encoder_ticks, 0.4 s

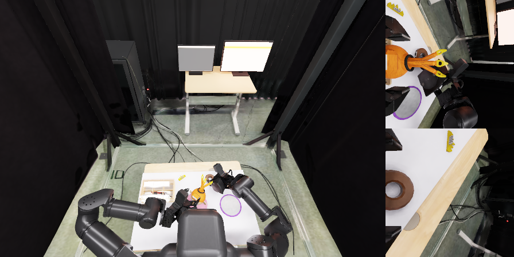R joints -27 -42 39 -102 -47 49 5, 542 -140 65, 57 48 -67, 65 -76 1, 104. L joints -95 57 -121 -153 90 0 54, 334 1 252, 69 -59 -43, -65 -76 0, 73. Camera -42 38 1211, 68 -4 -73, -3 -100 2
1740,1569,2490,888,1514,2602,2103,104,964,2697,674,308,3074,2053,2663,73

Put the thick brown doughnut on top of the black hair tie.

1746,1601,2518,960,1553,2548,2122,105,964,2697,674,308,3074,2053,2663,74
